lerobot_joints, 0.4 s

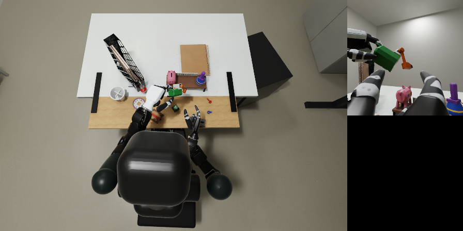R joints -5 -14 38 -21 -3 4 -53, 390 -126 219, 81 37 45, 42 -91 0, 51, tips 10 33 211, 15 98 204, -3 55 138, -25 64 135, -47 75 136. L joints -37 4 -21 -28 66 25 -41, 451 -20 270, 33 -89 -31, 84 13 53, 39, tips 7 45 188, 16 137 186, 25 88 133, 47 96 126, 69 107 120. Camera 31 -35 1120, 32 0 -95, 4 -100 1
{"right_j1.pos": -5.3, "right_j2.pos": -13.6, "right_j3.pos": 38.0, "right_j4.pos": -20.6, "right_j5.pos": -3.1, "right_j6.pos": 4.4, "right_j7.pos": -52.8, "right_grip.pos": 53, "right_thumb_x.pos": 10.1, "right_thumb_y.pos": 33.1, "right_thumb_z.pos": 210.6, "right_index_x.pos": 15.2, "right_index_y.pos": 98.2, "right_index_z.pos": 203.5, "right_middle_x.pos": -2.5, "right_middle_y.pos": 54.6, "right_middle_z.pos": 137.7, "right_ring_x.pos": -25.3, "right_ring_y.pos": 63.6, "right_ring_z.pos": 135.3, "right_little_x.pos": -47.3, "right_little_y.pos": 75.0, "right_little_z.pos": 135.5, "left_j1.pos": -36.8, "left_j2.pos": 4.4, "left_j3.pos": -21.1, "left_j4.pos": -28.5, "left_j5.pos": 66.4, "left_j6.pos": 24.9, "left_j7.pos": -41.4, "left_grip.pos": 41, "left_thumb_x.pos": 6.6, "left_thumb_y.pos": 45.2, "left_thumb_z.pos": 188.0, "left_index_x.pos": 15.9, "left_index_y.pos": 136.7, "left_index_z.pos": 185.6, "left_middle_x.pos": 25.2, "left_middle_y.pos": 88.3, "left_middle_z.pos": 133.3, "left_ring_x.pos": 47.0, "left_ring_y.pos": 95.6, "left_ring_z.pos": 126.1, "left_little_x.pos": 68.8, "left_little_y.pos": 106.5, "left_little_z.pos": 120.3}

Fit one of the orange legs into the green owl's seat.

{"right_j1.pos": -6.4, "right_j2.pos": -10.4, "right_j3.pos": 36.9, "right_j4.pos": -14.7, "right_j5.pos": -32.4, "right_j6.pos": 13.5, "right_j7.pos": -55.2, "right_grip.pos": 60, "right_thumb_x.pos": 10.0, "right_thumb_y.pos": 33.6, "right_thumb_z.pos": 210.6, "right_index_x.pos": 15.0, "right_index_y.pos": 97.5, "right_index_z.pos": 203.5, "right_middle_x.pos": -2.5, "right_middle_y.pos": 54.6, "right_middle_z.pos": 137.7, "right_ring_x.pos": -25.3, "right_ring_y.pos": 63.6, "right_ring_z.pos": 135.3, "right_little_x.pos": -47.3, "right_little_y.pos": 75.0, "right_little_z.pos": 135.5, "left_j1.pos": -34.1, "left_j2.pos": -3.7, "left_j3.pos": -15.5, "left_j4.pos": -27.2, "left_j5.pos": 61.2, "left_j6.pos": 23.2, "left_j7.pos": -48.6, "left_grip.pos": 0, "left_thumb_x.pos": 6.6, "left_thumb_y.pos": 45.2, "left_thumb_z.pos": 188.0, "left_index_x.pos": 16.0, "left_index_y.pos": 136.5, "left_index_z.pos": 185.5, "left_middle_x.pos": 25.2, "left_middle_y.pos": 88.3, "left_middle_z.pos": 133.3, "left_ring_x.pos": 47.0, "left_ring_y.pos": 95.6, "left_ring_z.pos": 126.1, "left_little_x.pos": 68.8, "left_little_y.pos": 106.5, "left_little_z.pos": 120.3}
